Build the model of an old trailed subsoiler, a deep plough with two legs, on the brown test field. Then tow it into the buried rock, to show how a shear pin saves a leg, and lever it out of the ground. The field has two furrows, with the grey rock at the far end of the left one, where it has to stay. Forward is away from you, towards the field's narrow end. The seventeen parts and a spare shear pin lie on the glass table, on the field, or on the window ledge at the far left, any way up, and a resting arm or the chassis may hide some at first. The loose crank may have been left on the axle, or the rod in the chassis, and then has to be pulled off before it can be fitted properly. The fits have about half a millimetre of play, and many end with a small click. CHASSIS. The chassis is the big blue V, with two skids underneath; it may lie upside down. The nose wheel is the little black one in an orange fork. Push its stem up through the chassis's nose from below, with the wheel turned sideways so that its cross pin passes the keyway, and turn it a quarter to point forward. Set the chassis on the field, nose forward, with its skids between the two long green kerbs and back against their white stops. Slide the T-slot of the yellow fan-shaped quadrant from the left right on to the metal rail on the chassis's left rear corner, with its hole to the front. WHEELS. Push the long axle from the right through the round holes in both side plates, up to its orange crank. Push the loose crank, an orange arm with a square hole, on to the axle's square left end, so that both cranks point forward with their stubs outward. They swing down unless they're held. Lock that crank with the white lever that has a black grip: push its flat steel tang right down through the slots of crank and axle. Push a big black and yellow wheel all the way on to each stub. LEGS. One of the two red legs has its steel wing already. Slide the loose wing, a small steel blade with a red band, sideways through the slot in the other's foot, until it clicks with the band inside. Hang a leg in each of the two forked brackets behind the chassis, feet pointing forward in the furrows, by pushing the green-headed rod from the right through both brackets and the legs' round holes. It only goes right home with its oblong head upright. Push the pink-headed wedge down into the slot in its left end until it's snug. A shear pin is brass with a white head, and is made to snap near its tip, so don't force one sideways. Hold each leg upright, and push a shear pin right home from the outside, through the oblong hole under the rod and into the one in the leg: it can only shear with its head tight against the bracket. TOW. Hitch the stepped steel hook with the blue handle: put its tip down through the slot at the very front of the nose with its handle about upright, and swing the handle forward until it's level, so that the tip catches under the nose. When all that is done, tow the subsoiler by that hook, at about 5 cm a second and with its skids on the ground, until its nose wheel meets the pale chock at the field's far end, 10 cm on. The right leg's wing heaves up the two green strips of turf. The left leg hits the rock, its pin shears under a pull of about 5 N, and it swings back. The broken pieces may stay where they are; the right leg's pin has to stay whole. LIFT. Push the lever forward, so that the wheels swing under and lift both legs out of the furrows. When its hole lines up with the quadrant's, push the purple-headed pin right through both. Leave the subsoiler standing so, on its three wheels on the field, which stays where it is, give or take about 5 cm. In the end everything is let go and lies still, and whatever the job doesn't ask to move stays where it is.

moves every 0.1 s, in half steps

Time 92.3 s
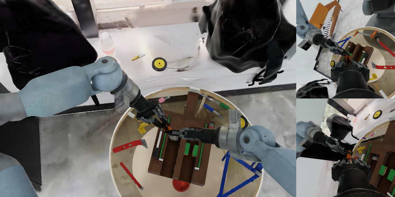C567 R513748325416549523554582520024e612661240 L515748330565570471424559473020e391672309

R500500500500500500513
R500500500500500500510
Re494488507
Re494488507
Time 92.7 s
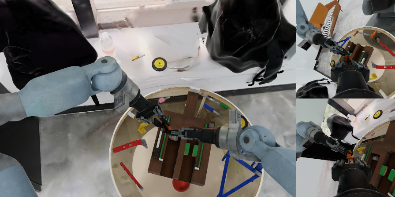C567 R512748325416549523553582520035e612660241 L515748330565570471424559473020e390672309

hold
hold
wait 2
R525486492500500500495
R550472485499500498495
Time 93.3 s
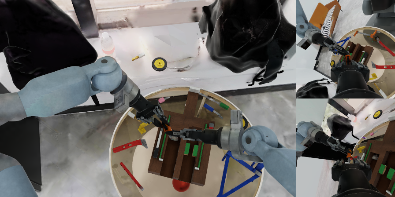C567 R515746324416549522553582519033e612658239 L515748330565570471424559473020e390672309

R561468487
R560488479503496486500e498448473
R564510471504492473500e488432481
R555520470504490466500
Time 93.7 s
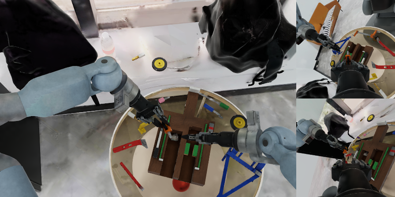C567 R529745319422560521563574523031e612649233 L515748330565570471424559473020e390672309

R546526474504488466500
R538530472502488467500e471442507
R539530474502488467500e461434515
R543530472502486467500
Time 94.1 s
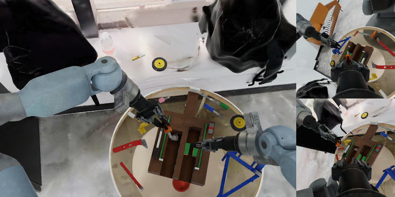C567 R537751314438576516577556531031e607638234 L515748330565570471424559473020e390672309

R543532472500486468500
R540532471500486468500e454444520
R538530472500486468500e443436524
R527518481520456475500
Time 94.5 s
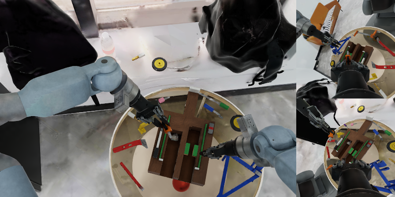C567 R546757309455588511582536545031e599629237 L515748330565570471424559473020e390672309

R509506494537424485500
R499500496541416490500
R498500501541416490500
R497500499541418488500
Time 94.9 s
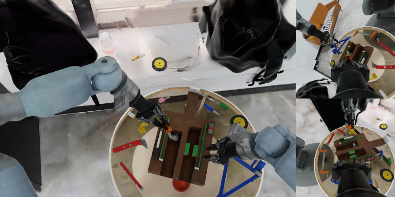C567 R546757310456589511539507592031e599628236 L515748330565570471424559473020e390672309

R500500500541418488500
R499500498541416490500e513512495
R500500500541416488500e517516493
R496498501541418490500
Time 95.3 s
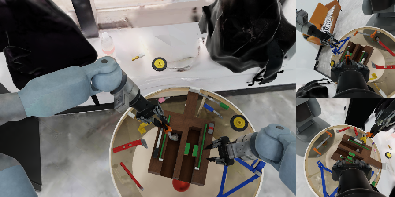C567 R546757310457590511474476594031e601630236 L515748330565570471424559473020e390672309

R494498502541416490500
R497500499539416491500
R496500501539416491500e535538484
R516512492519448484500e522526491
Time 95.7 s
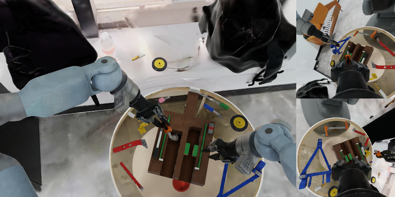C567 R547757309459591510425460553031e604633235 L515748330565570471424559473020e390672309

R529524482502478478500
R536530477497482471500
R539530474497484469500
R541530473497484469500
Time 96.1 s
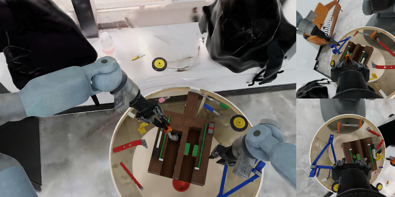C567 R555763305478597505412478542031e601632238 L515748330565570471424559473020e390672309

R541530473495484470500
R522516485497490482500
R518514486497492486500
R526518485497490482500
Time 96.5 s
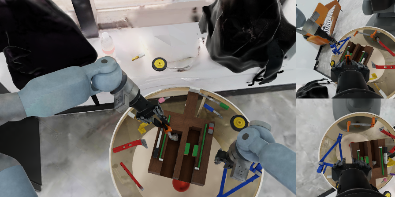C567 R561767301493600501407493535031e597630242 L515748330565570471424559473020e390672309

R524520484495490483500
R510512487496494491500
R512510491497494493500
R513510490498494490500
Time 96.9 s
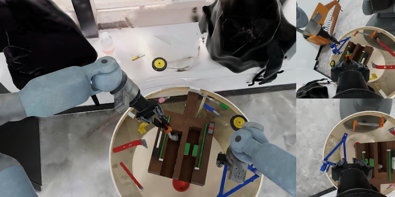C567 R564770299501600499405502531031e594629245 L515748330565570471424559473020e390672309

R512512491498494490500
R509510490497496493500
R510510492497496493500
R508510493497496493500
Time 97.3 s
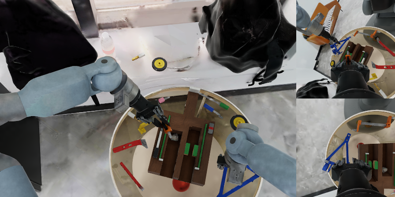C567 R566771298508600497404508527031e592629247 L515748330565570471424559473020e390672309

R508510493498496494500
R509508494499496496500e501506504
R505504496
hold
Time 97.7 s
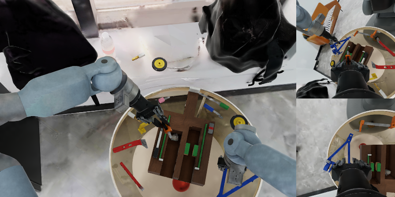C567 R567772297510599497404511525031e591629248 L515748330565570471424559473020e390672309

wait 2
R497506499
R499512498
R499514498
R500514500
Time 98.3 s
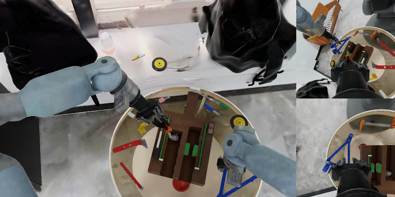C567 R567774297510599497404511525031e592631249 L515748330565570471424559473020e390672309

R500514500
R500514500
R501514502
R501514502
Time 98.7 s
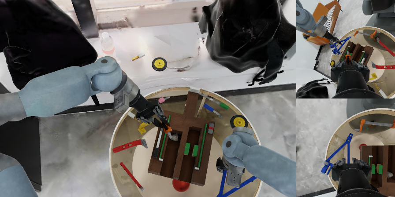C567 R567777296510599497404511525031e592632250 L515748330565570471424559473020e390672309

R501514502
R500514500
R500512500
R500512500
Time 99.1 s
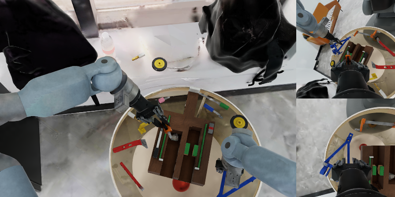C567 R567779296510599497404511525031e592634251 L515748330565570471424559473020e390672309

R501512502
R503514501
R503514501499502498500
R502514499
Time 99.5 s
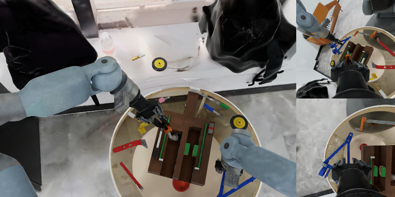C567 R567782296511599496404511525031e592636252 L515748330565570471424559473020e390672309

R500514500e510518503
R503514501e513520501
R499514503
R501512502
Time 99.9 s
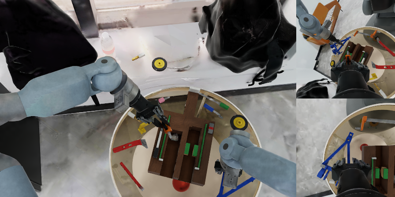C567 R567784296511599496404512526031e593638253 L515748330565570471424559473020e390672309

R501512502
R501512502
R501508502
hold
